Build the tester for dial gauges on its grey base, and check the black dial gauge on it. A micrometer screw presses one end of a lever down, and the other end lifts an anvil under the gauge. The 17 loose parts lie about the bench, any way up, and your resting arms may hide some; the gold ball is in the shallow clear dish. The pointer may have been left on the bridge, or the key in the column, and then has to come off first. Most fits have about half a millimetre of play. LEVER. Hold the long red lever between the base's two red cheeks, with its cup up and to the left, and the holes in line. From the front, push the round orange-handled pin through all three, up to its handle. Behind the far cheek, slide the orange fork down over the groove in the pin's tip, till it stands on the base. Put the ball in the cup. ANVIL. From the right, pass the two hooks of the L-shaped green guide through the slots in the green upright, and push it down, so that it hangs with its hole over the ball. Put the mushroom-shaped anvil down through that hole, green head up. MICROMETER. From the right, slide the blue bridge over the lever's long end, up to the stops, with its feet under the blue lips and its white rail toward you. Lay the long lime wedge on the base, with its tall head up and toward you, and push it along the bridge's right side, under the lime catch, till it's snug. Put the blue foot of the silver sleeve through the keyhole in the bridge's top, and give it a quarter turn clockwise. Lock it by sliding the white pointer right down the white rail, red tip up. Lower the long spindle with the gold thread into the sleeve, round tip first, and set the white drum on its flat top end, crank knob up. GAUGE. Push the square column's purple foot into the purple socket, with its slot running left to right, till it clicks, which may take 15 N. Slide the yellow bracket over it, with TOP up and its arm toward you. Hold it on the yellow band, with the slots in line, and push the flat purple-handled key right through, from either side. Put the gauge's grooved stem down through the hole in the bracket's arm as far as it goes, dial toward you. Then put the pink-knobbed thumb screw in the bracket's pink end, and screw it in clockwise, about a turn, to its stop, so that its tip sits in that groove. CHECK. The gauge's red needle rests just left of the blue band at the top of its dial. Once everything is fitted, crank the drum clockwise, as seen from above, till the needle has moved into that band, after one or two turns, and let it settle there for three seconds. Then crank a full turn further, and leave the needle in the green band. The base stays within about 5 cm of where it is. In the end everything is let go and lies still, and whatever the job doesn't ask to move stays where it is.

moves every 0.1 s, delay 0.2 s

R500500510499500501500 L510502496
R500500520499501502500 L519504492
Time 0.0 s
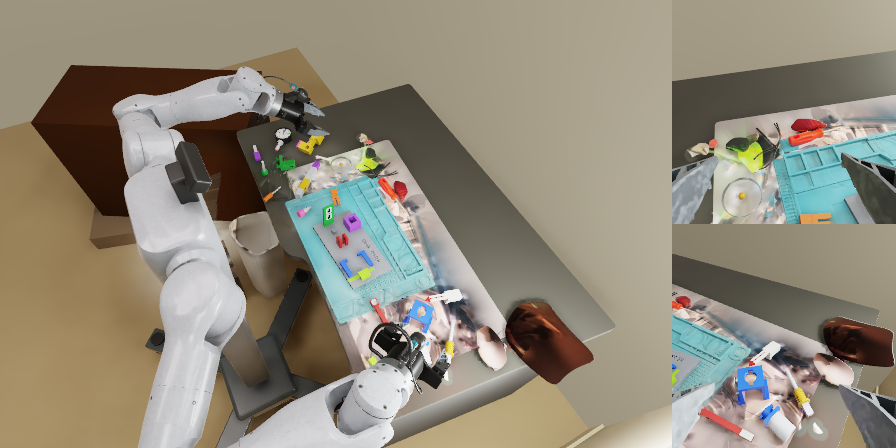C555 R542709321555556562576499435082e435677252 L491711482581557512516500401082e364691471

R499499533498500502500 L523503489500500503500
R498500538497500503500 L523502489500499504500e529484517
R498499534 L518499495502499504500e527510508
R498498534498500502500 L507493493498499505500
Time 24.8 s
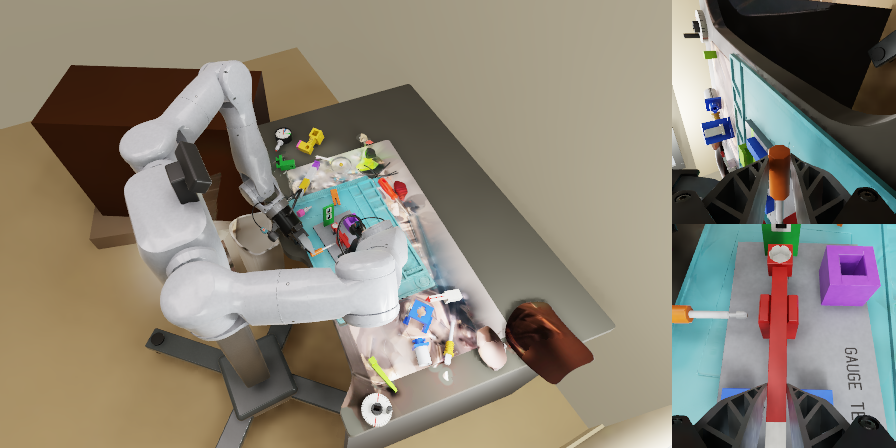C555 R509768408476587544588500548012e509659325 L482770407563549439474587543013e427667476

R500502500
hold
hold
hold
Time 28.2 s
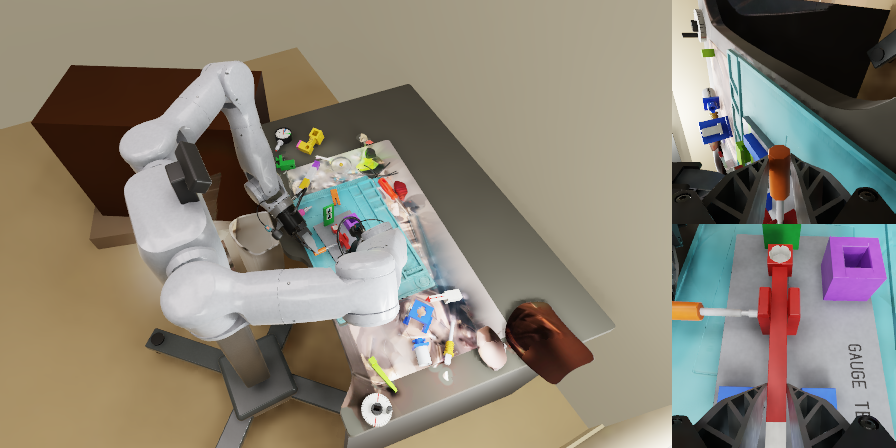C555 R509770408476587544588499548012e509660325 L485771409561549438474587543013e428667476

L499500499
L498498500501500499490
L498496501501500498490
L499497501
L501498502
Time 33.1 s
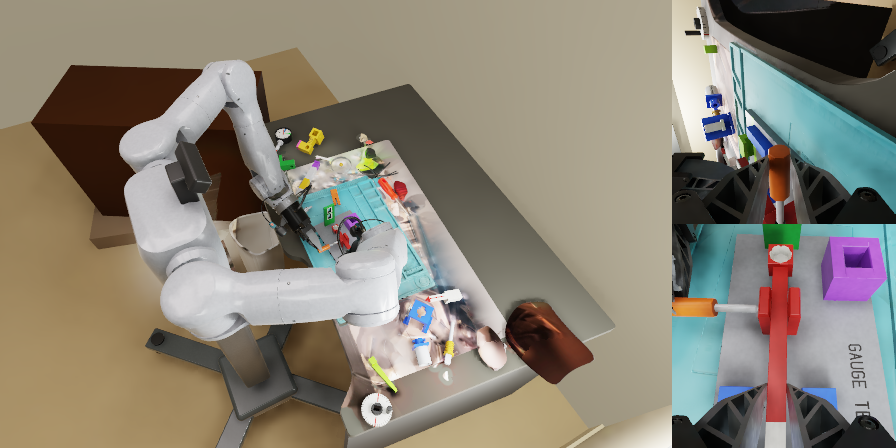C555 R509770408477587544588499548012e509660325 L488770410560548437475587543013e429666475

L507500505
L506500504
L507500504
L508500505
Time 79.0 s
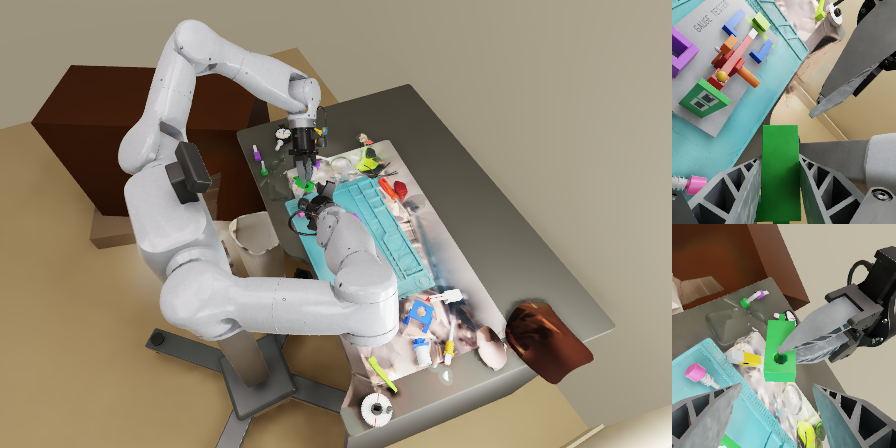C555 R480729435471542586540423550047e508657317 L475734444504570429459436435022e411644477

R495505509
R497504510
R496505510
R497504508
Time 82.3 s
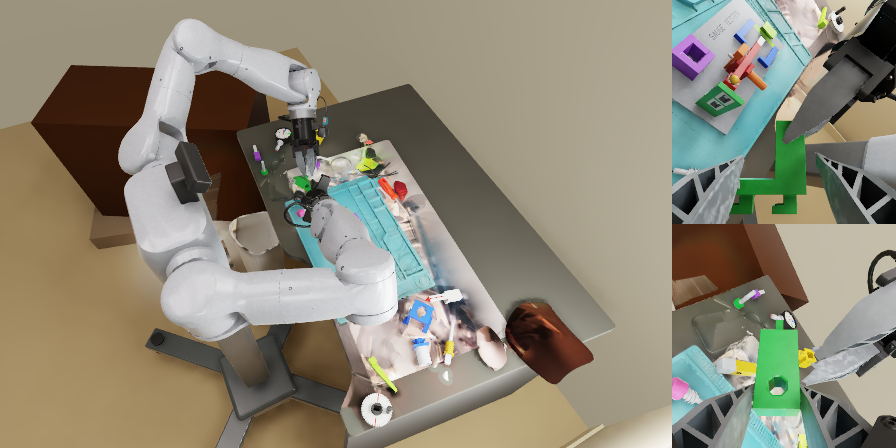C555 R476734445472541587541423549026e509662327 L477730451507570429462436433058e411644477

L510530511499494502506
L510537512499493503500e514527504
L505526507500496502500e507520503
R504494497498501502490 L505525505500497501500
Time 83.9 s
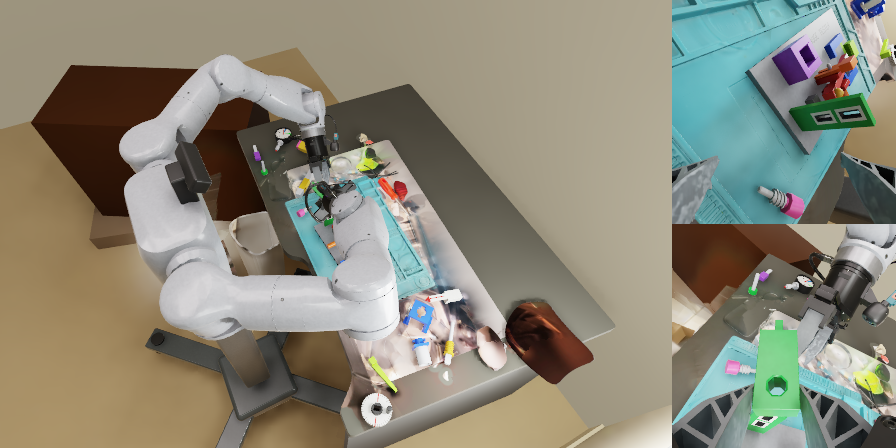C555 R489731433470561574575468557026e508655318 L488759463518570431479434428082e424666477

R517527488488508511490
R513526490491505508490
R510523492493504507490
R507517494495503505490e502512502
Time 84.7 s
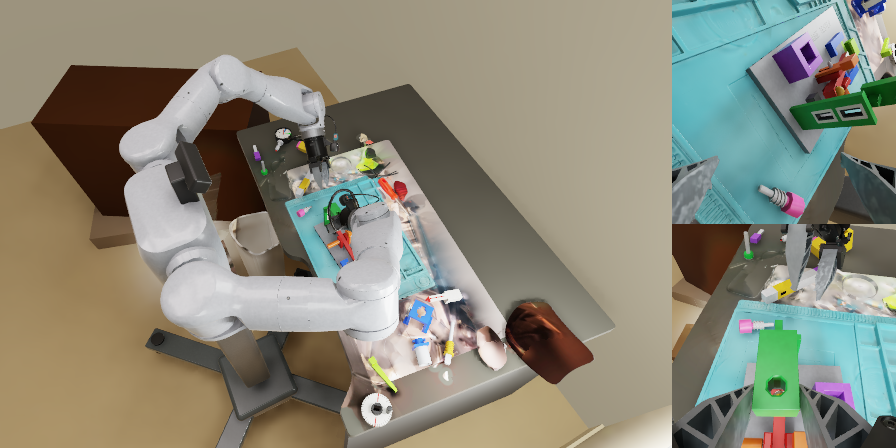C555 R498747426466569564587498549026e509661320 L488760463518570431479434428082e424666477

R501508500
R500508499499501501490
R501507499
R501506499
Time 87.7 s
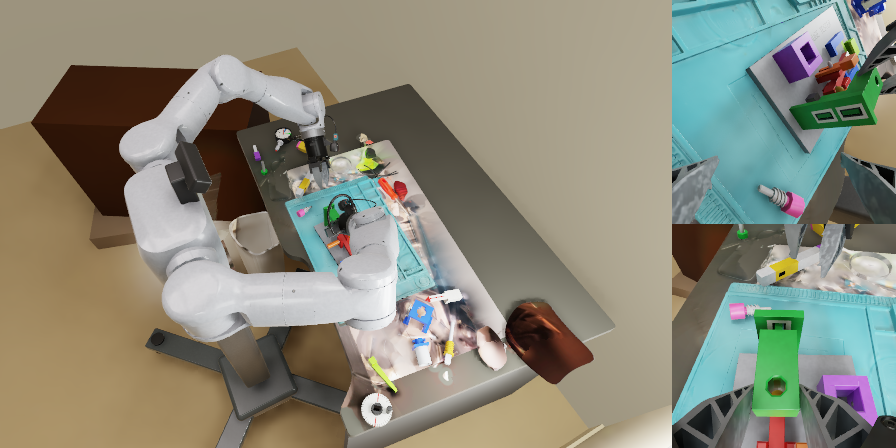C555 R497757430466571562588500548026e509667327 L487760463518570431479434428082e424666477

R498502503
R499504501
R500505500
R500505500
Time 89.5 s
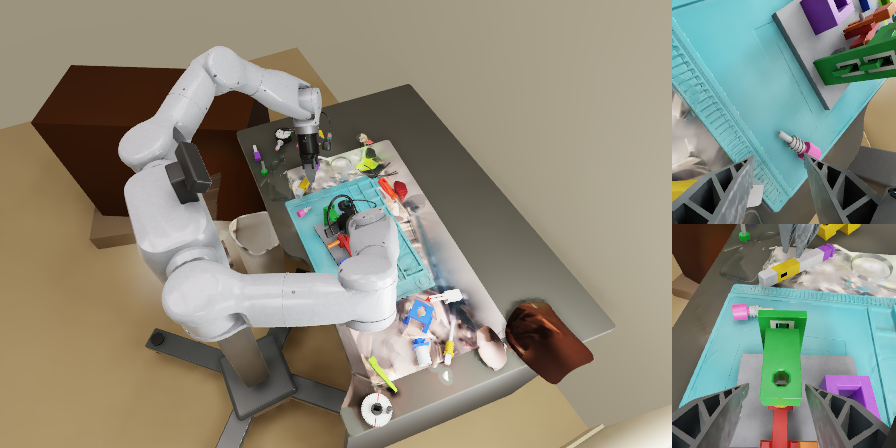C555 R497756428465571561587501548038e509666325 L476761470504582443485444419032e422660478

R509472484498501503500 L487495512509503506500
R508469483496501504500 L486496513510503507500e497489499
R510466482496502504500 L485495513509503507500
R508478491 L494495507505501503500
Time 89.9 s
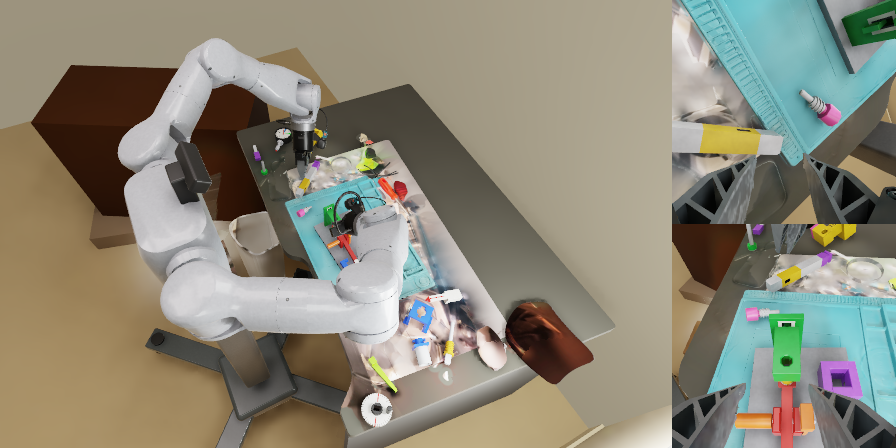C555 R500745421463572559588506548041e509660318 L468760476492589455487454412031e421654477

R507478490499501502500 L493495508506501504500
R505472485497500504500 L488496511508502506500
R510465484496501504500 L485495514510503507500
R508478491 L492496508506502504500e508486493
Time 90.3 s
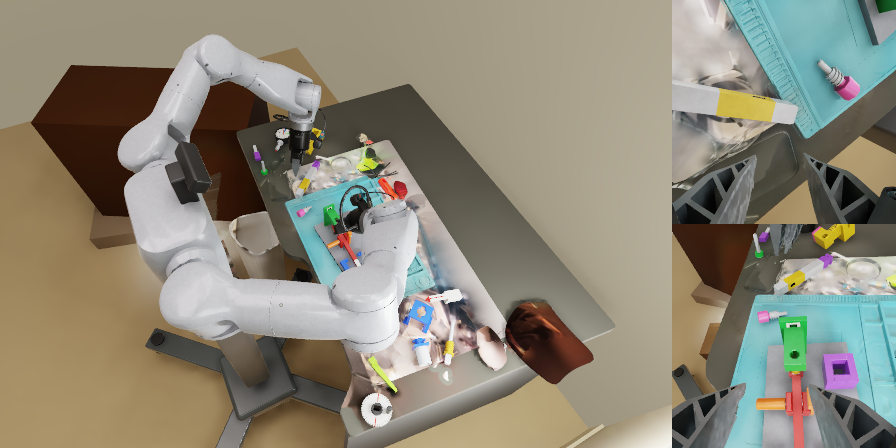C555 R502736415460572556588513546041e507654313 L463760479483592464489462408031e420652477

R508478491498502502500 L493495508506502504500e510486492
R506473485497502504500 L487495513509503506500
R509466484497501504500 L485495514510503507500
R507479490 L492496508506502504500
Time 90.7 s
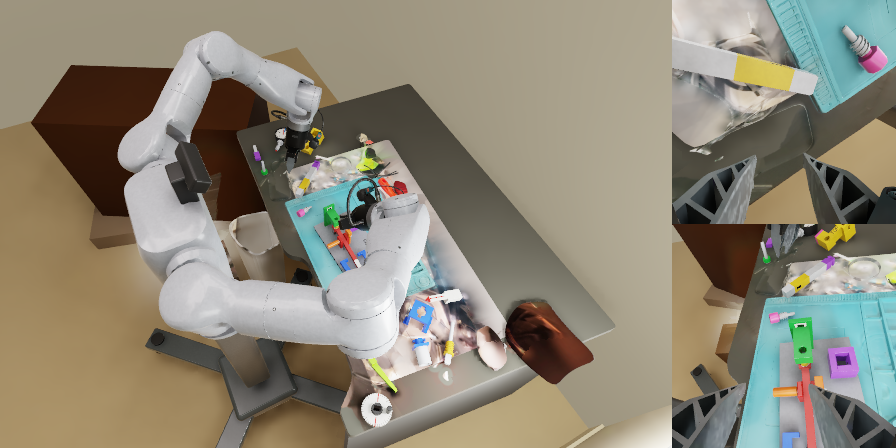C555 R504726410457573553587520545041e505650309 L457759484475593474489471405031e423648475

R508479491498501502500 L492496508506502504500e513488490
R507473485496502504500 L487496512508503506500e517486487
R510465484496502504500e494492489 L484494515510504508500
R507478490e497497492 L492495509506502504500
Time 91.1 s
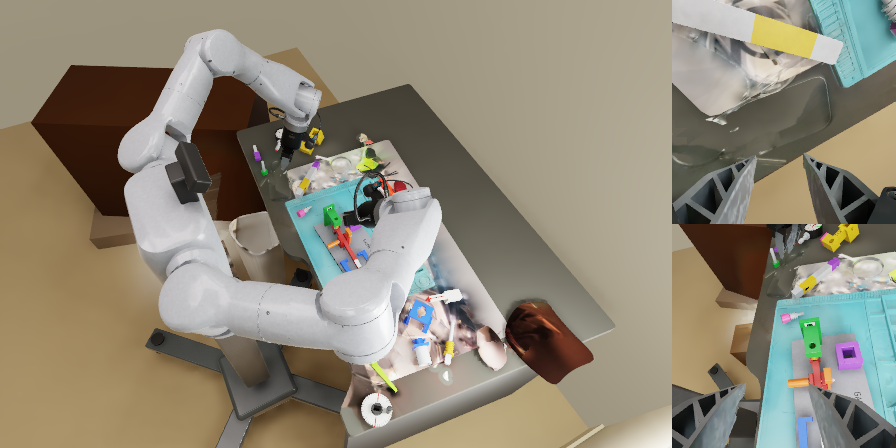C555 R506716404453573550586526543041e504646306 L452759487467593485488480403031e425645473

R507479492499501502500 L492496508506502504500
R506477488497501503500 L489496511508502505500e516491486
R508475489498502502500 L489496510507502505500e521490483
R506480490498501502500 L490495511507502505500
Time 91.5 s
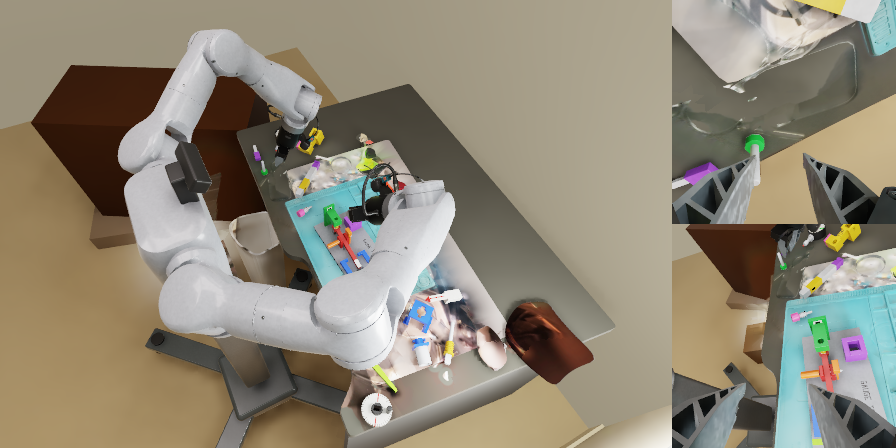C555 R508707399450572547585533541041e502644303 L446759491459591495487488402031e428642470

R504487493 L495496507505501503500
R505490495 L495499505503501502500
R503490495499501501500 L494500505502501502500e514497489
R503490495 L493501505502501502500e516498487
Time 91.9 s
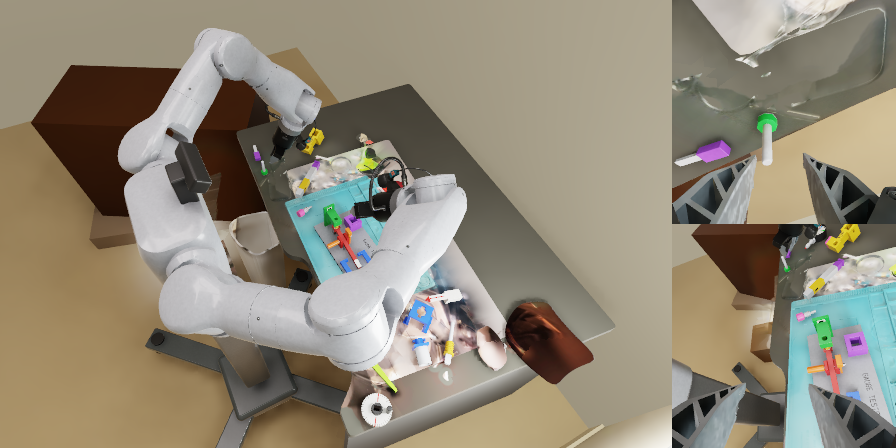C555 R509700396448572546585536539041e500641302 L442758495454589503485495401031e434640465

R503492496 L493501506503501502500
R503494497 L494502503
R502494497499500501500 L495502502501500501500e510501492
R502494497 L496502502501501501500e512501490
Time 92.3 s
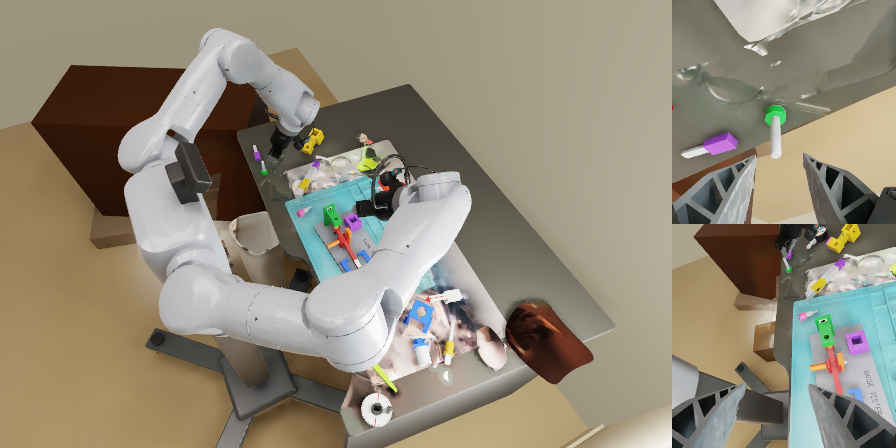C555 R510697394448572546585537538041e500640302 L440758497452588506484498401031e437640462

R502495497 L495501504502501502500
R502495497 L496502502501500502500
R501497498 L497501501
R501498500e498495502
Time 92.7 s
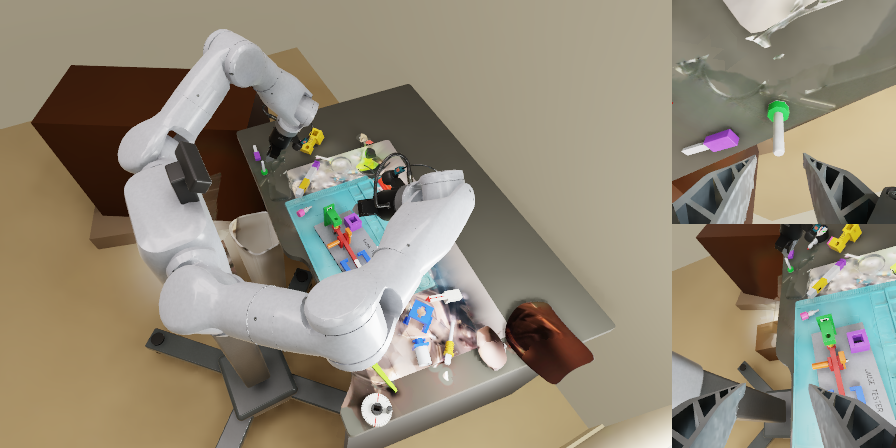C555 R511695393447572545584538538041e499639302 L438759497451587507484499401031e440640461

R501499500e498495502
hold
hold
hold
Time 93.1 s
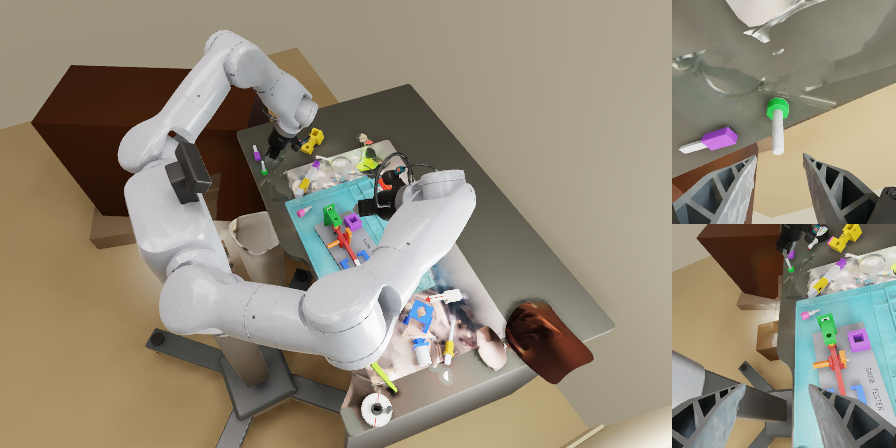C555 R511694392447572545584538538041e499638302 L438760498450586507484499401031e440640461

hold
L498504501501505500500
L496508501501510500500
L494510498500512500500
L495510498499512500500
L492514499499507500500
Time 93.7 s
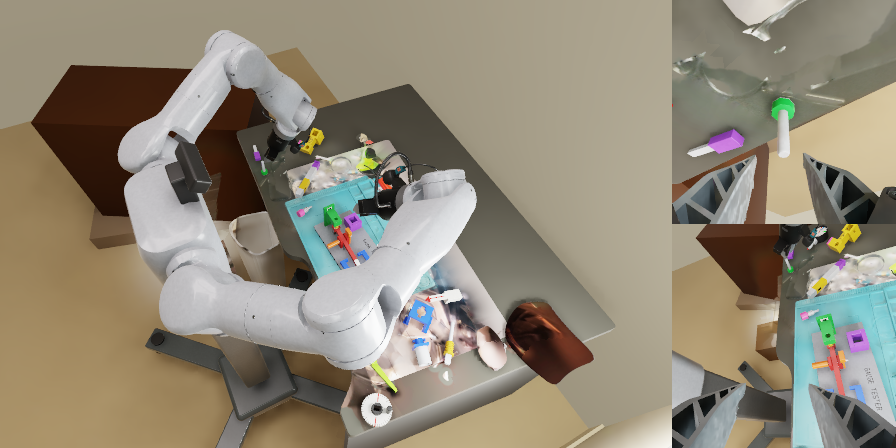C555 R511694393447572545584538538041e499638302 L437761499451586513475501403031e440640460

L490519501
L489517501
L493512500
L498506500500500500470
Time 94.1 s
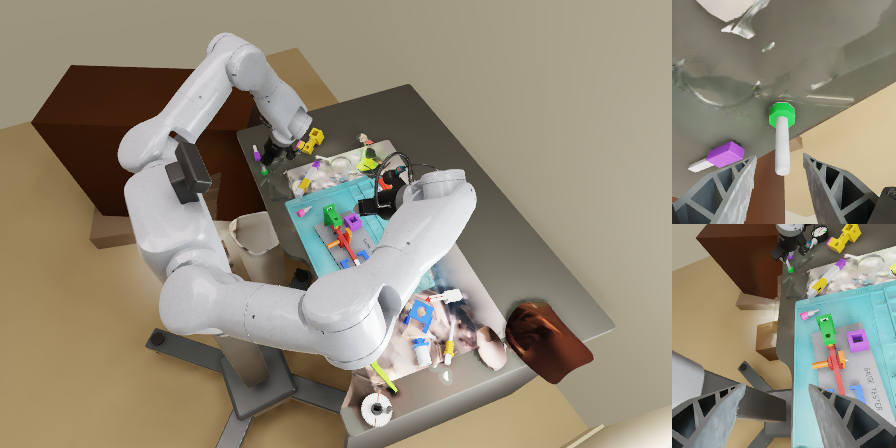C555 R511694393447572545584538538041e499638302 L433767499452586517467500406031e441642461

L499503499500500500470
L500501500500500500483
L500501500500500500492
L500501500500500500492
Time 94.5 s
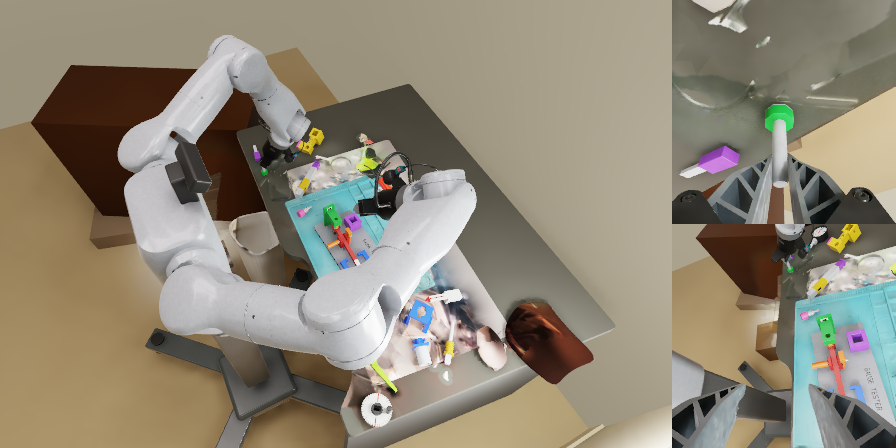C555 R511694393447572545584538538041e499638302 L432769499452586517467500406009e441644462

L500501499500500500492
L500499499
L500497500
L500489500
L500482500
L503477502
L504477502
L503485501
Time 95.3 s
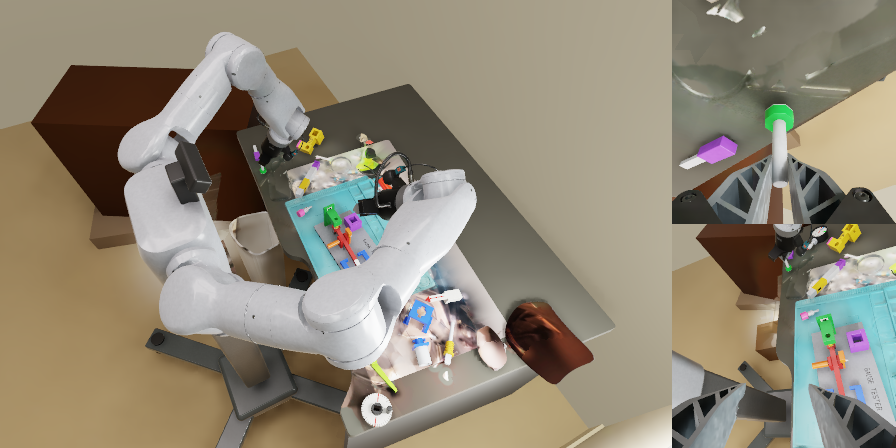C555 R511694393447572545584538538041e499638302 L431765499451586516467499406009e440642461

L502493501
L501497501
L502497502
L502497502
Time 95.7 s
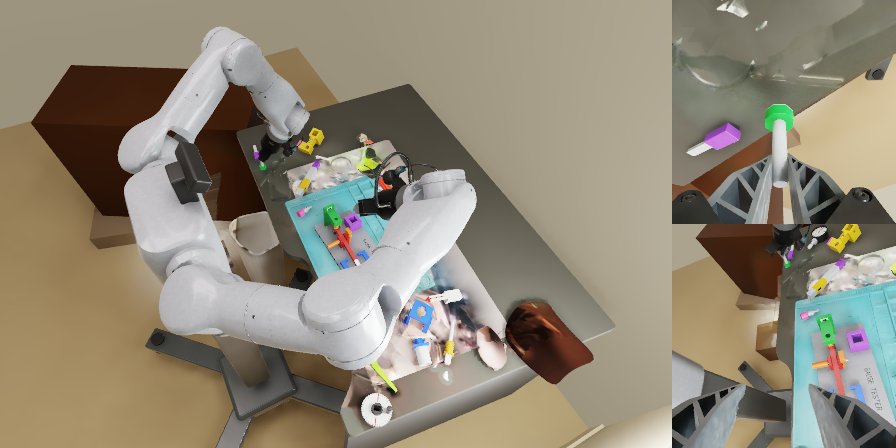C555 R511694393447572545584538538041e499638302 L432761499451586516467499406009e439638460

L501497502
L501497501
L501498501
hold
hold
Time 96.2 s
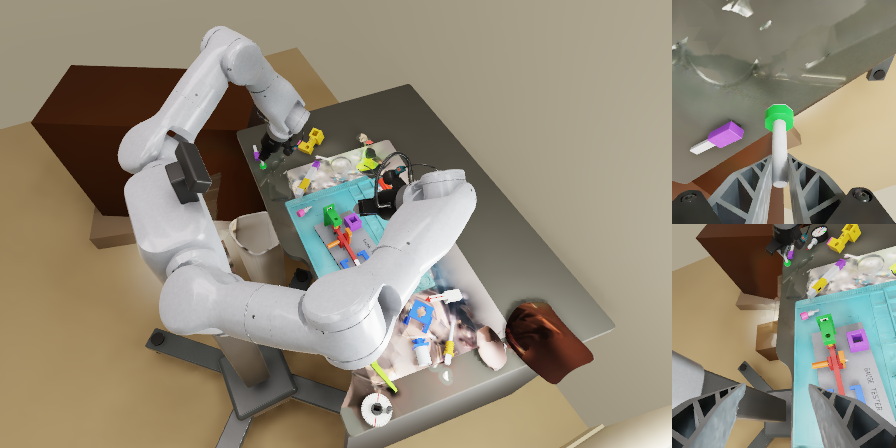C555 R511694393447572545584538538041e499638302 L432761499452586517467500406009e439637460

hold
R496506503 L506496491498500497492
R493511506 L512493482495500495492
R487517509 L518491475490499491492
R484519511 L520490472487499487492
R483519511 L519490474486499486492
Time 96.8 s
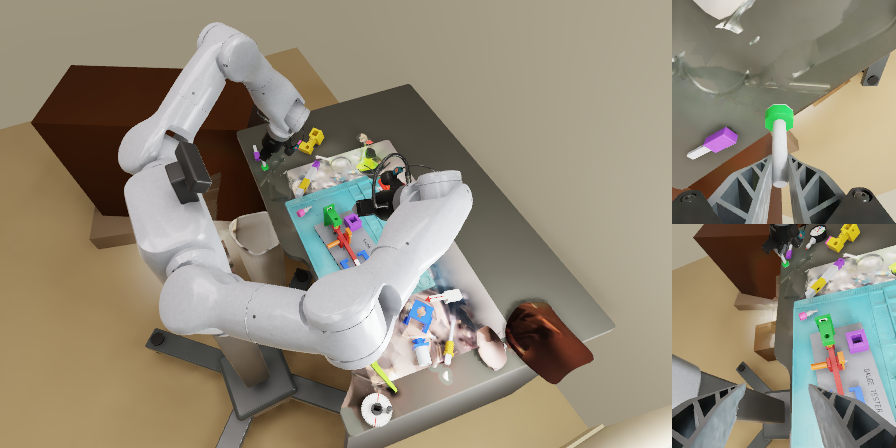C555 R510697394448572546585537537041e499639302 L435759495456589512467496406009e436634459

R485518510 L518490473486498486492
R491511506 L518490474486498486492e467490512
R495504502 L518489473486499486492e465493513
L519490473486499485492
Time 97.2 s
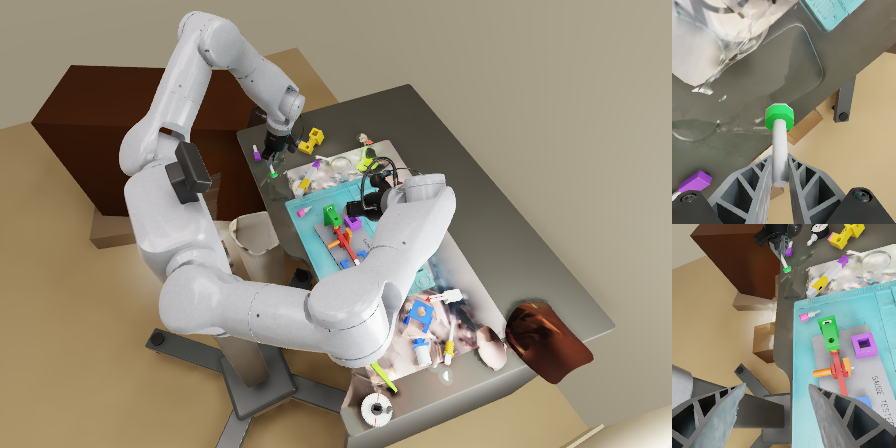C555 R505703398448572545585538538041e500640303 L442755484473596494466484407009e427628462

L519490473485499485492
L519490473485498486492
L518489474486498486492
L518489473486499486492
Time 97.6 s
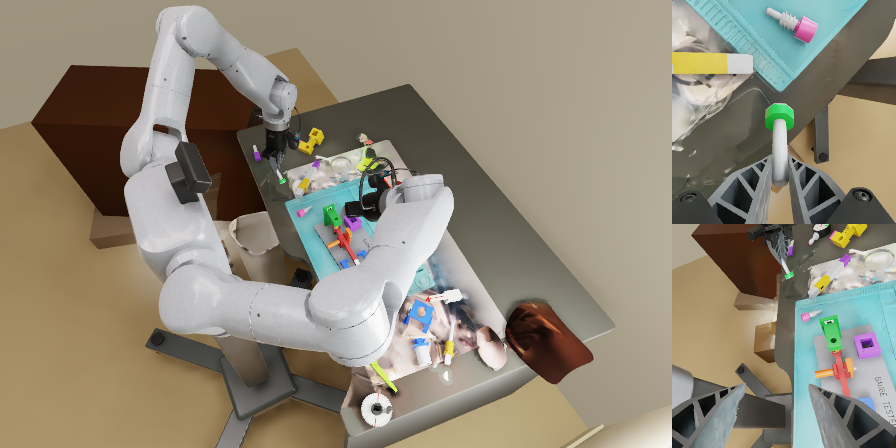C555 R504704399448572545584538538041e501641304 L450751473492596473463472411009e415627466

L519489473485499486492
L519489473485498486492
L519489473485498486492e474516513
L519488472485499486492e475519513
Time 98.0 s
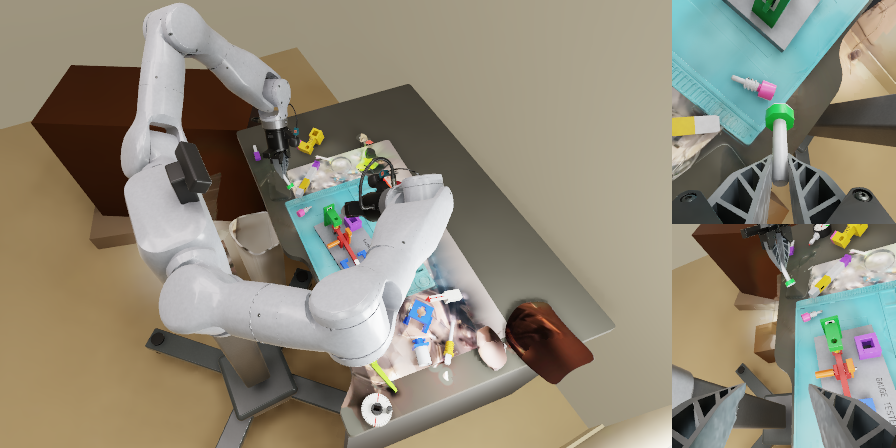C555 R504704399447572545584538538041e501641304 L457746462510589455458462418009e406629470

L519488472485499485492
L519488472486499485492
L518488472485498486492
L517489472484499487492
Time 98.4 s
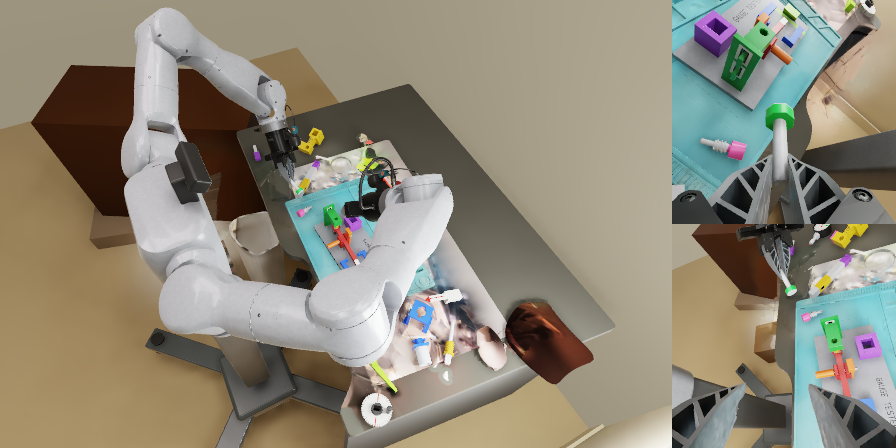C555 R504704399447572545584538538041e501641304 L464741452527574438450456425009e398636475

L516491472485499487492
L516491473485499487492
L516491473485499487492
L516491473485499488492
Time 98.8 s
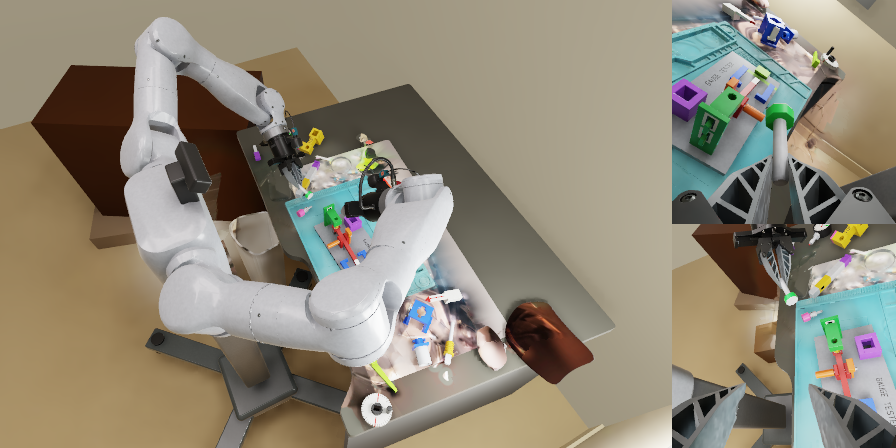C555 R504704399447572545584538538041e501641304 L472736441540553425442452434009e394644479

L515491473485498488492e504528507
L515491473485499488492e507528506
L515491474484499488492
L515492474485499487492
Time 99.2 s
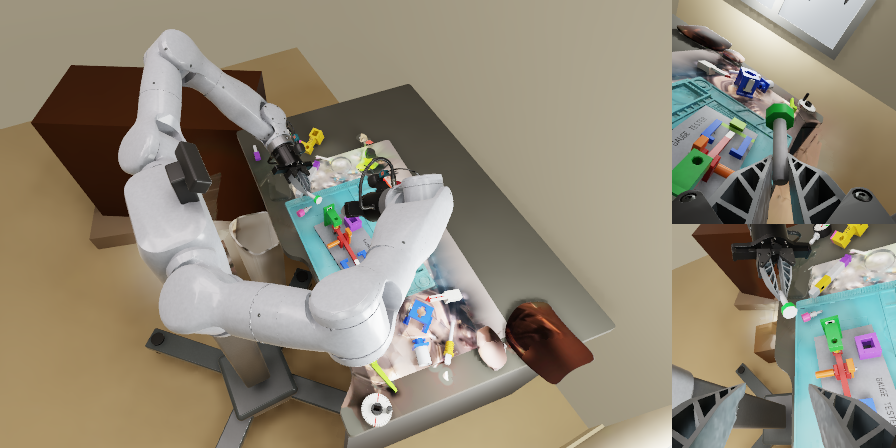C555 R504704399447572545584538538041e501641304 L479730430549528417433452444009e396654482

L514494473485499488492
L514493473485499489492
L514493473486500488492
L513493475487500489492
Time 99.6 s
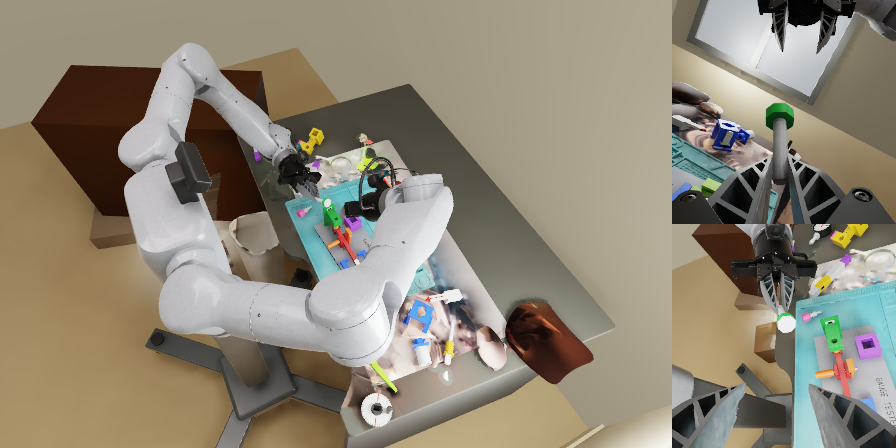C555 R504704399447572545584538538041e501641304 L486725420553500415424455453009e404663482

L512495478489500491492e516530496
L509497482491500493492e510528496
L505499490494499496492
L504500492496499498492
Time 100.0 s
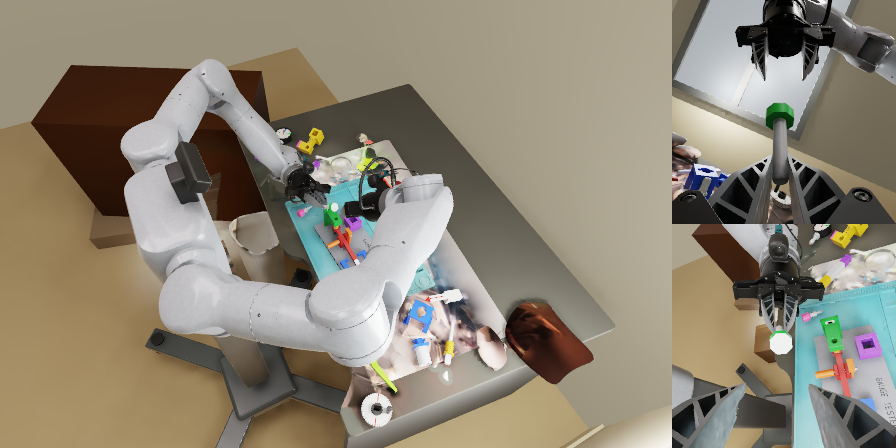C555 R504704399447572545584538538041e501641304 L491721411551478417418460460009e413673481

L505499492497499498492
L505498491497500499492
L504499493497500499492
L503499495e498511499
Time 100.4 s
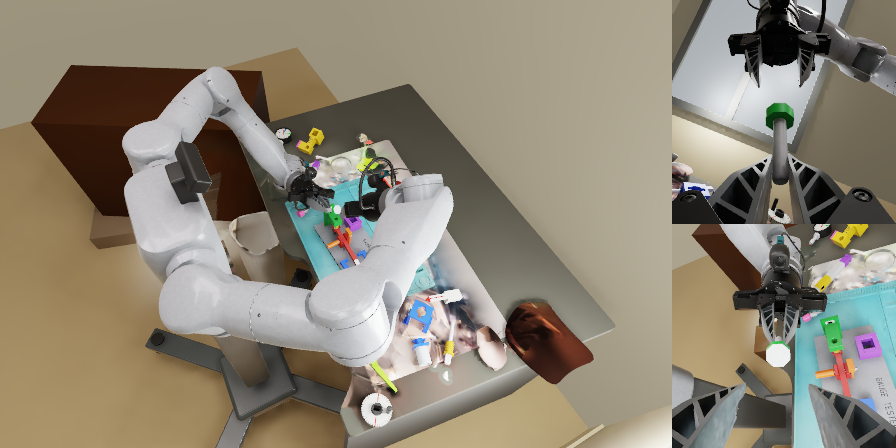C555 R504704399447572545584538538041e501641304 L493719407550471419416461462009e415678480

L503500496498500499492e496511499
L503500498
L502501497498499500492
L503500496498499499492
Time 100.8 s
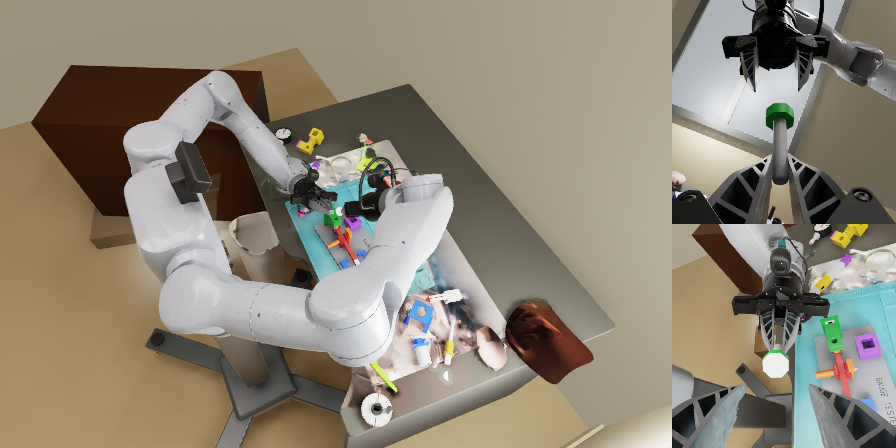C555 R504704399447572545584538538041e501641304 L494718405549468419415462463009e416680479

L502500497
L501502499e496506500
L500502500e495506500
L500502502
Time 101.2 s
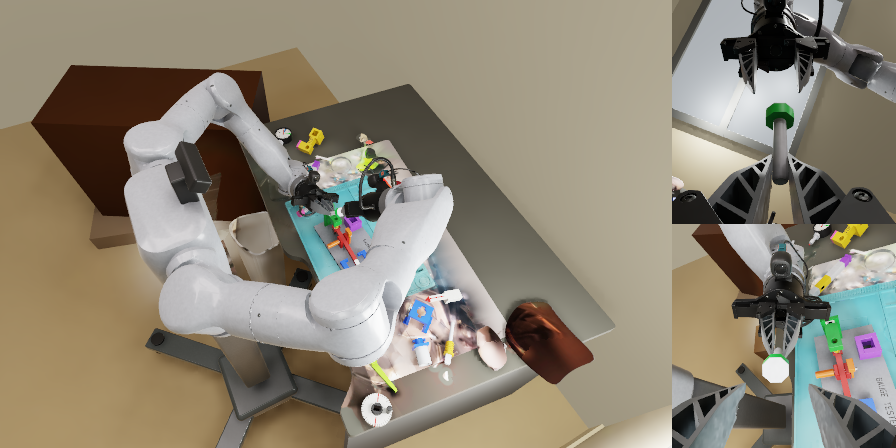C555 R504704399447572545584538538041e501641304 L495718403549466419415463464009e417681479

L500502502
L500502501
L500502501
hold
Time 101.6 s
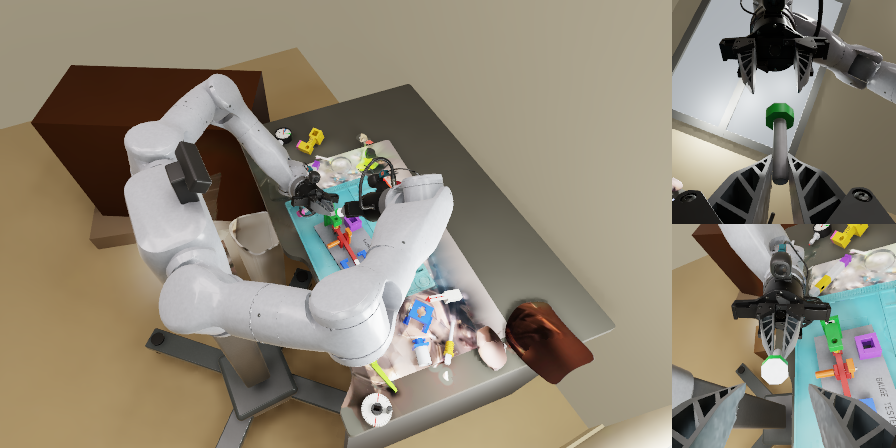C555 R504704399447572545584538538041e501641304 L495718403549466420415463464009e416682479

hold
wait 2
R495506503499500499500
R491510506499499499500
R491508504
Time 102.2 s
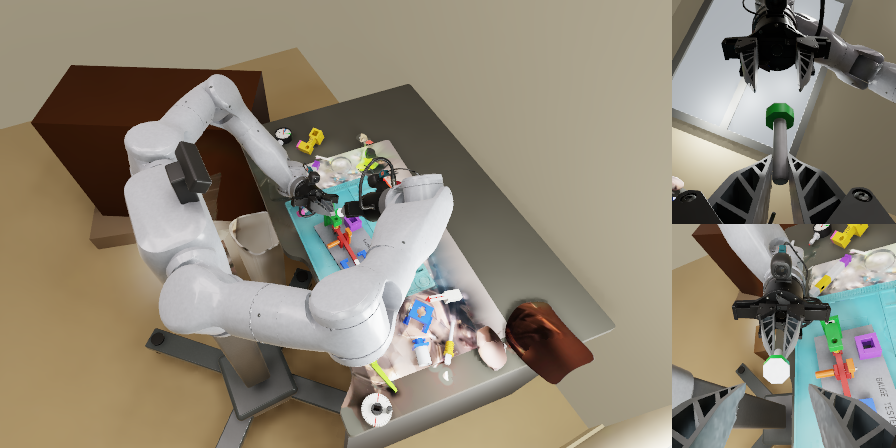C555 R504704399448572545585538538041e501641304 L495718403550466420415462463009e416683479

R493507504
R494507505
R494508504
R495506503
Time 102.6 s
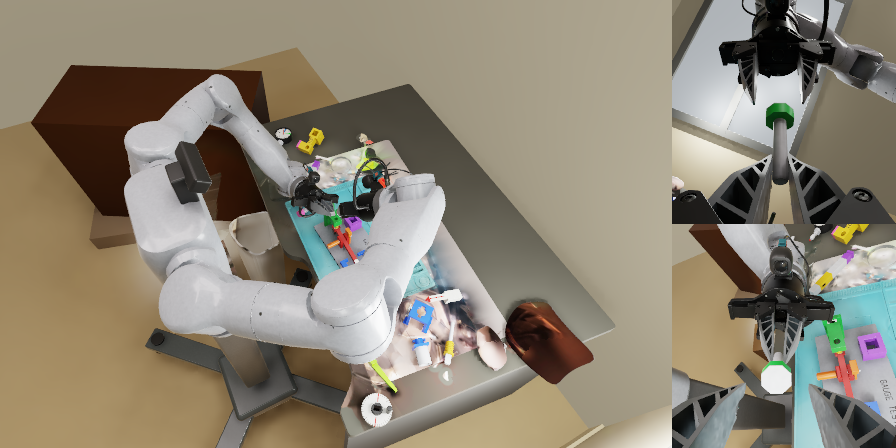C555 R501707401448573544585538538041e501641305 L495718403550466420415462463009e416683479

R496505503
R497503502
R497503502
R497504503
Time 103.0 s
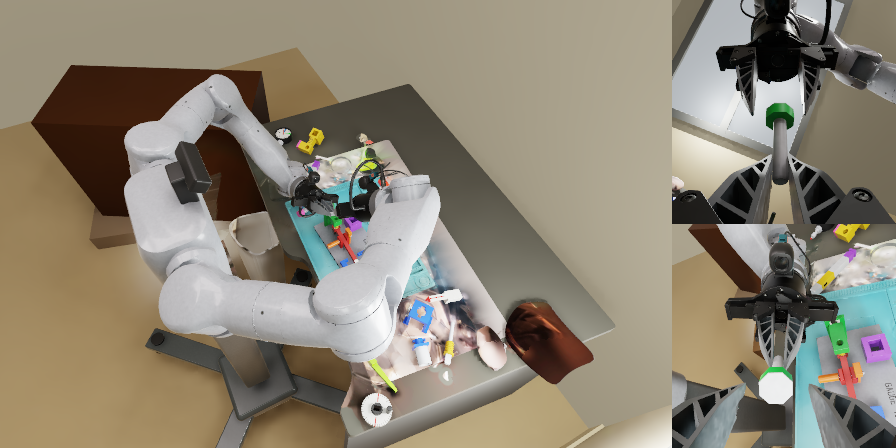C555 R499710402448573544585538538041e502642306 L495718403550466420415462463009e416683479

R496504503
R497503502
R499501501500499499466
R500500500500500499466
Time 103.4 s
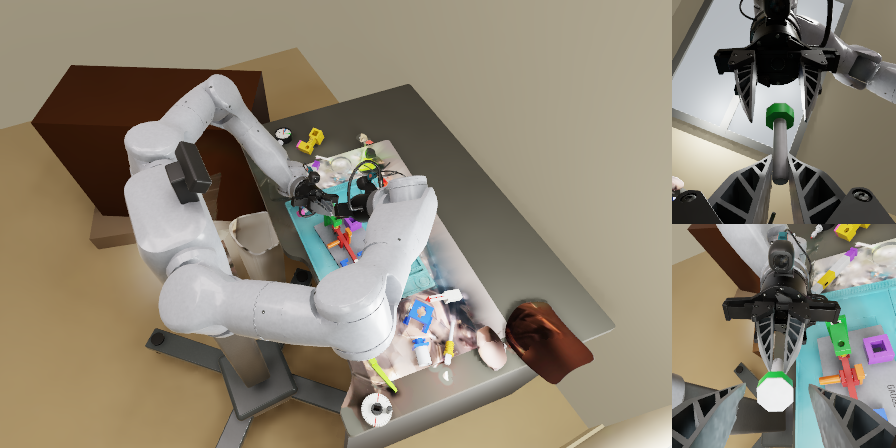C555 R498711403448573544584538538041e502643306 L495718403550466420415462463009e416683479

R500500500500500500479
R500500500500500500487
R500499500500500500487
R500499500500500500487
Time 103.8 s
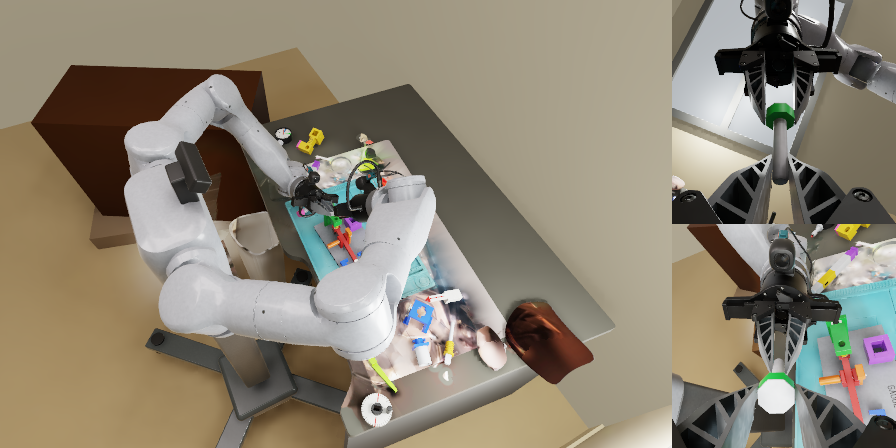C555 R498712403448573544585537538022e502643307 L495718403550466420415462463009e416683479

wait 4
L500500500500500500515
L500500500500500500515
L500500500500500500512
hold
hold
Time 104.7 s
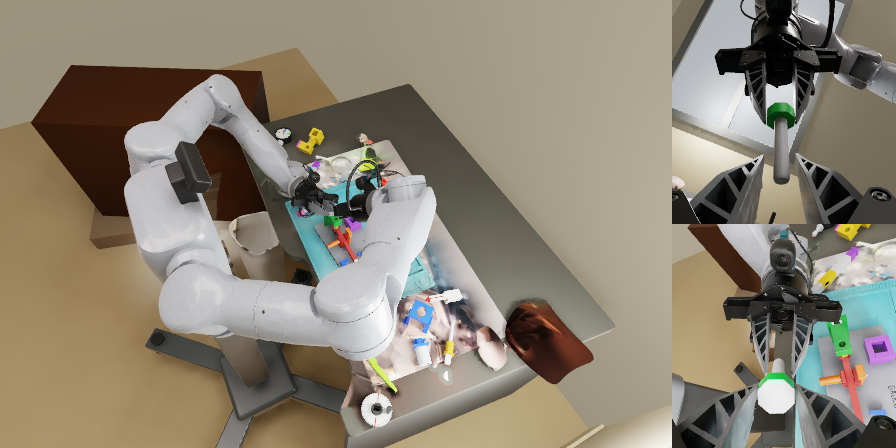C555 R498711403448573544585537538022e502642307 L495718403550466420415462463021e416683479

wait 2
L494504509
L488508517
L485518524504499501540
L484524524507499502540
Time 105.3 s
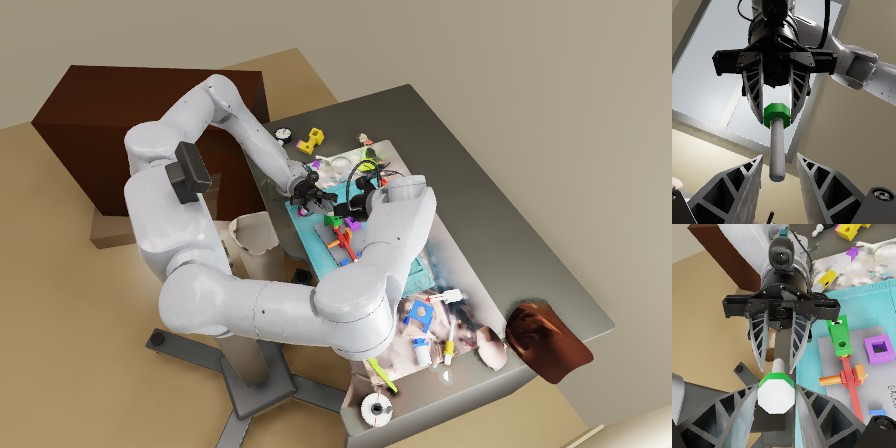C555 R498711403448573544585537538022e502642307 L494718405549466420414463464022e415683479

L484523522507499502540e479504503
R500506505499498497490 L485525520510499502528e479503503
R499511511497496493490 L486528521512499502515
R498512513496495493490 L487527519512499502505
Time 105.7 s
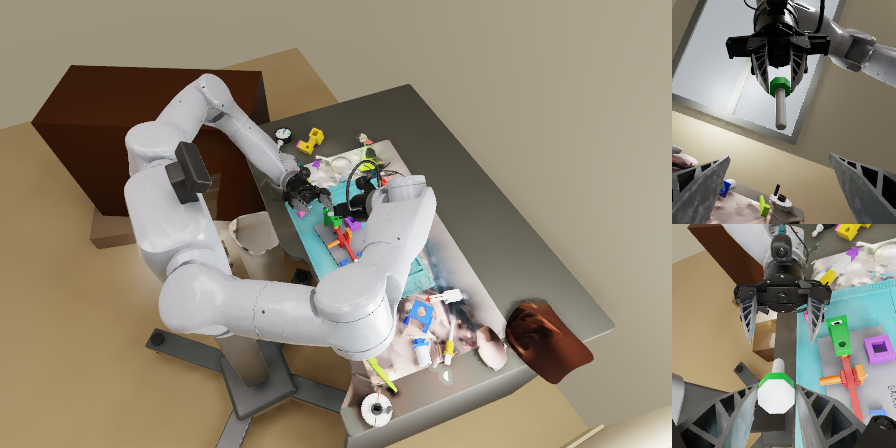C555 R498712403448574543585537538022e502642307 L487727413549474417415465460072e408683481

R497513514496493492490 L487527518513499503500
R498516514495493490490 L487526520514499502500
R497514514495493490490 L489522519513499501500
R497514514495493490490 L488523519513499501500e484498501
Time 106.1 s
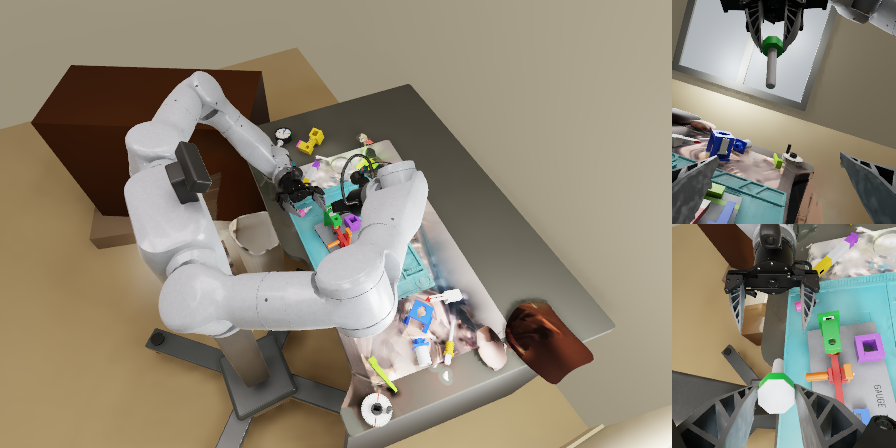C555 R498716408454581536586529543022e503640315 L481739420550491414416470454081e403682482

R498515515495493489490 L487525520514499501500e482499501
R497514514495493491490 L488524519512498502500
R497516516494492489490 L487525517511499502500
R497519519493490486490 L486526517511500502500
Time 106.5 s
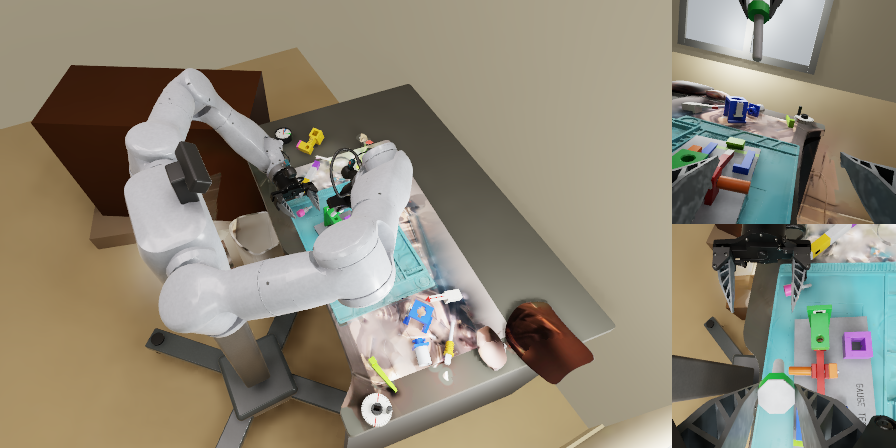C555 R498722414464590526585520549022e502638327 L476749427551508414417478449081e398680482

R495521521492489485490 L492515513506499501500
R496522521492490485490 L499503506
R497521520493490486490 L502499502
R496519517494491489490
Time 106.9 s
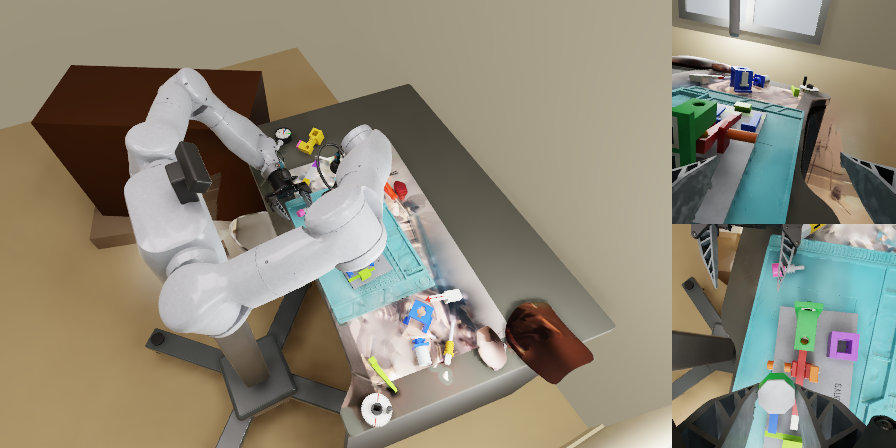C555 R498729421479597513581509558022e499637341 L471757432551519416418482446081e395680482

R497516513495493491490
R498514509496496494490
R498512506497498496490 Le495503499
R499511504498498497490 Le495503499
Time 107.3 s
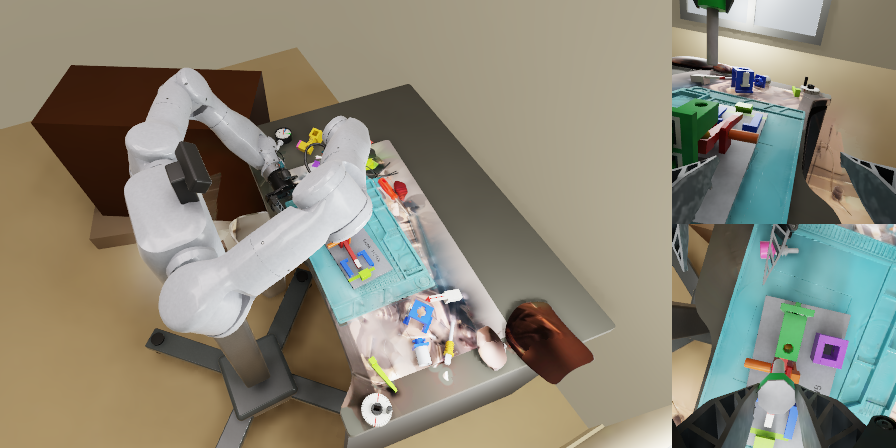C555 R497735427493600504576503565022e494638354 L472757432551519416418482446081e395680482

R500509503499498498490 L498501500
R500508502 L497502499
R500507502499499499490
R500507502499499498490
